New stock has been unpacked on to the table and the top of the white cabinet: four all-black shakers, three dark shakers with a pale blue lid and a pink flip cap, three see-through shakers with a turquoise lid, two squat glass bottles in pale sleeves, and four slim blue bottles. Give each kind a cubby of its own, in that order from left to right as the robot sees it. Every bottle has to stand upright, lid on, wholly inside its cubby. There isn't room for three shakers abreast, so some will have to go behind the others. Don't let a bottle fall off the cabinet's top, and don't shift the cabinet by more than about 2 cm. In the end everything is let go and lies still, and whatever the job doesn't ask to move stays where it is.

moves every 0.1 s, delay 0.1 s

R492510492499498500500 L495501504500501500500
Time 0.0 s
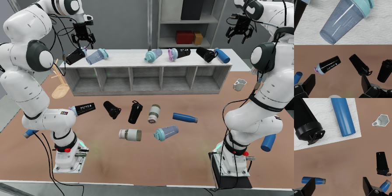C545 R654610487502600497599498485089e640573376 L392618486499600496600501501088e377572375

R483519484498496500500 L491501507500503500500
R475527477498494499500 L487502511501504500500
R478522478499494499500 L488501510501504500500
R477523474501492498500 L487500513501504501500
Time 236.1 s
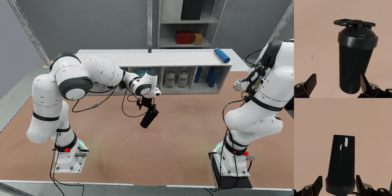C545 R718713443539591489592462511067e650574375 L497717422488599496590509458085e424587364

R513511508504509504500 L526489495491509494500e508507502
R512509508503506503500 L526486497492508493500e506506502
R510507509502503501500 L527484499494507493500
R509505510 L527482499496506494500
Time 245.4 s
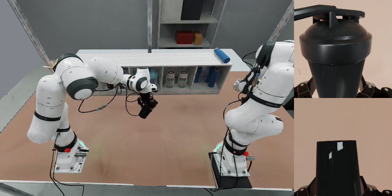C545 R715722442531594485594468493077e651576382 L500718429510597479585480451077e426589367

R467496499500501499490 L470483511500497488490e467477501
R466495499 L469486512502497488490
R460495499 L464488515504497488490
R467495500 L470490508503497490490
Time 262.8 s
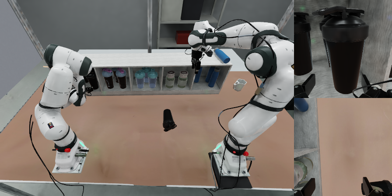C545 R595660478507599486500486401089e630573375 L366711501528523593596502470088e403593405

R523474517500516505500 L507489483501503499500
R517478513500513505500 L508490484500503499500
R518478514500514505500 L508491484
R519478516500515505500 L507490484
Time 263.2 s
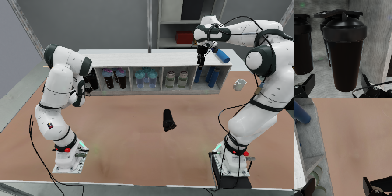C545 R603654484504599489486489402089e632573376 L366710499529522593595502470088e404593405

R523476519500516505500 L507490483501502498500
R517480515499513505500 L508489484501502498500
R518481518499513505500 L508489484501502498500
R518482521500514505500 L508488484501503498500e496487486
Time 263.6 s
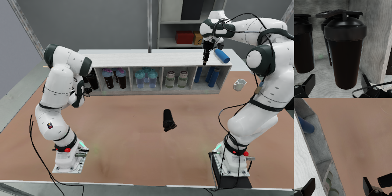C545 R612648489501600492472492404089e633573376 L365710498528523593595502470088e404593404

R522481525500516505500 L508488483501503498500e496487486
R516485520500512505500 L509489484501503498500
R517484521500513505500 L509490484500502498500
R518483522500514505500 L509491483500502498500
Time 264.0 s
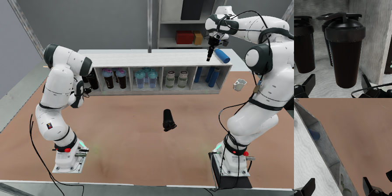C545 R621643495499600495458495409089e634574379 L364709496529522593595503470088e404592404

R522480525501516505500 L508490483500502498500
R516484519500512505500 L509490484500502498500
R517484521500513505500 L508489484501502497500
R519484523501514505500 L509489484501502497500e494487487
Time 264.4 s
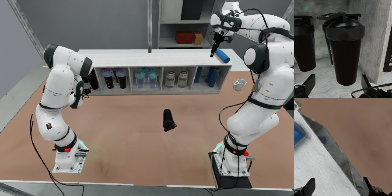C545 R629638501497600498446497416089e635575382 L363709494528523593595503470088e405592403

R522483526501516505500 L508488483501502497500e494487487
R526482528502517506500 L508489482501502497500
R528482529502518506500 L508490481500503497500
R526483528502517505500 L509491482500503497500
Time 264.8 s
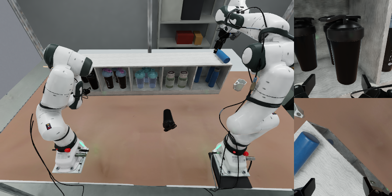C545 R638633508495600503432499426089e636576386 L363708492528523593595503470088e405592402

R526484529502518505500 L508490482500502497500
R525485531502519505500 L508490481501502497500
R520488527502517505500 L509490482501502497500
R523491529502519504500 L509489481501502497500
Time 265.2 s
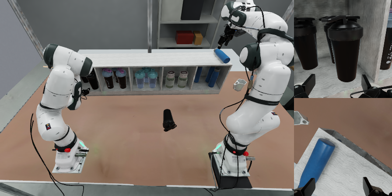C545 R649628515495600508419501441089e638579391 L362708489529523593595504470088e405591401

R524493529502520504500 L508489481501502497500e495487486
R517495524502516504500 L509489483501502497500e496488486
R515500523502516504500 L510490482501502497500
R512503522502516504500 L510492483500502497500
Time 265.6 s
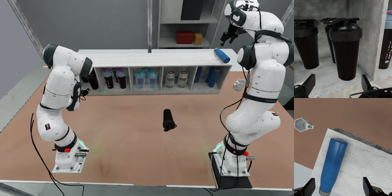C545 R658627522497599512409503458089e639582397 L361707487529523593595504470088e406591401

R510504521502516505500 L509492483500502497500
R507508520503514504500 L509492484500502496500
R504510518503511504500 L509492485501502496500
R501511515503509504500 L509492486501502496500e496492491
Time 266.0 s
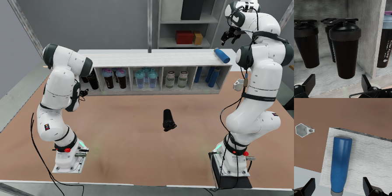C545 R662628525499599514404503474089e640585400 L360706485529523593595504470088e406591400

R499510512502508504500 L509493487500502496500e497492491
R499510510502507504500 L509493488500502497500
R498510508502506504500 L510494488500502497500
R498511508502506504500 L510495488500502496500
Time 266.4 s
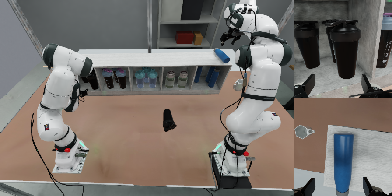C545 R663631528500599515402503482089e639586402 L360705484528522593595504470088e406590399

R498510506501505504500e494502503 L510496488500502496500
R497508505501503504500e494502503 L509496489500502496500
R495506504501502503500 L508496490500502497500
R493504504501500503500 L508496491499502497500
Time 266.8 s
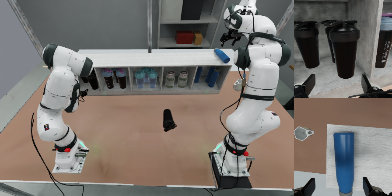C545 R665633529500599516401502487089e639586403 L360705483529522593595504470088e407590399

R493503504501500504500 L508496491499502497500
R494503504501500504500 L507495492500501497500
R497503503501500503500 L507496495500501497500
R498502502 L505497498
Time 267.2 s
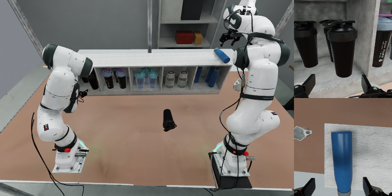C545 R663633530499599516401501488089e638586403 L361705481530522593595503468088e407590398

R498502501 L503497500
L500497501
L499498501
hold
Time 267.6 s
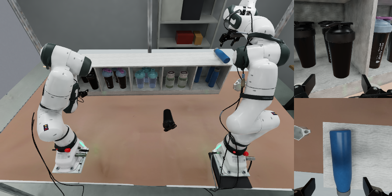C545 R663634530498599517401499488089e638587403 L363704480532521592595501468088e406589397

hold
L499502501
L499502501
L499502501
L499502500
